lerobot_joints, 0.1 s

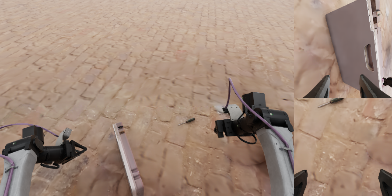R joints -12 76 89 -78 -5 -11, 279 -356 293, 43 0 -90, 0 -100 0, 90. L joints 23 72 63 -73 47 9, 246 279 227, 38 -64 -67, 3 -72 70, 37. Camera -69 18 859, 70 -5 -71, -6 -100 1
{"right_j1.pos": -12.5, "right_j2.pos": 75.8, "right_j3.pos": 89.4, "right_j4.pos": -78.4, "right_j5.pos": -5.2, "right_j6.pos": -11.5, "right_grip.pos": 100, "left_j1.pos": 22.8, "left_j2.pos": 71.5, "left_j3.pos": 62.7, "left_j4.pos": -72.8, "left_j5.pos": 47.3, "left_j6.pos": 8.5, "left_grip.pos": 41}

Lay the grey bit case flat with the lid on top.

{"right_j1.pos": -12.5, "right_j2.pos": 75.8, "right_j3.pos": 89.4, "right_j4.pos": -78.4, "right_j5.pos": -5.2, "right_j6.pos": -11.5, "right_grip.pos": 100, "left_j1.pos": 22.3, "left_j2.pos": 70.8, "left_j3.pos": 53.7, "left_j4.pos": -67.3, "left_j5.pos": 62.2, "left_j6.pos": 6.4, "left_grip.pos": 40}
